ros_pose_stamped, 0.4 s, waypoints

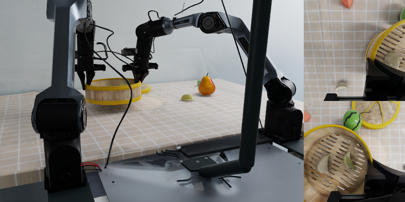R 473 -37 87, 39 1 -92, 5 -100 1, 8. L 463 175 89, 23 2 -97, 3 -100 -1, 8. Camera -547 330 293, 89 -37 -25, -39 -92 0
right_pose: {position: {x: 0.4734, y: -0.0369, z: 0.0870}, orientation: {x: -0.980, y: -0.027, z: -0.199, w: 0.001}}
right_gripper: {position: 0.0083}
left_pose: {position: {x: 0.4633, y: 0.1751, z: 0.0889}, orientation: {x: -0.993, y: -0.015, z: -0.114, w: 0.007}}
left_gripper: {position: 0.0081}

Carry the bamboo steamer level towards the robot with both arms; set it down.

right_pose: {position: {x: 0.4722, y: -0.0378, z: 0.1135}, orientation: {x: -0.978, y: -0.023, z: -0.207, w: 0.004}}
right_gripper: {position: 0.0000}
left_pose: {position: {x: 0.4617, y: 0.1746, z: 0.1152}, orientation: {x: -0.992, y: -0.022, z: -0.123, w: 0.001}}
left_gripper: {position: 0.0000}
